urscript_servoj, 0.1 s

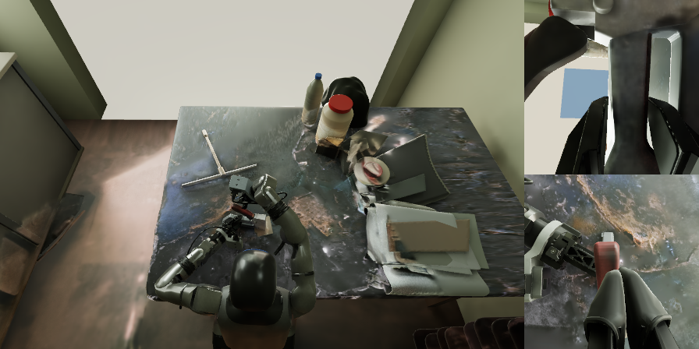R joints -126 -19 66 55 33 58 82, 334 67 176, 7 56 -82, 99 -17 -2, 0. L joints -26 61 -34 -19 30 2 0, 325 69 49, 75 -65 -10, -13 0 -99, 26. Camera -165 3 1080, 57 -1 -82, 2 -100 3
servoj([-2.2014, -0.3261, 1.1552, 0.9529, 0.5747, 1.0050, 1.4262]) # right
rq_move(255) # right
servoj([-0.4513, 1.0586, -0.5939, -0.3343, 0.5195, 0.0295, 0.0014]) # left
rq_move(173) # left

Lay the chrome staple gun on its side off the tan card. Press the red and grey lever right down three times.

servoj([-2.2256, -0.3259, 1.1598, 0.9526, 0.5742, 1.0022, 1.4262]) # right
servoj([-0.4479, 1.0540, -0.5957, -0.3460, 0.5207, 0.0308, 0.0045]) # left
rq_move(177) # left
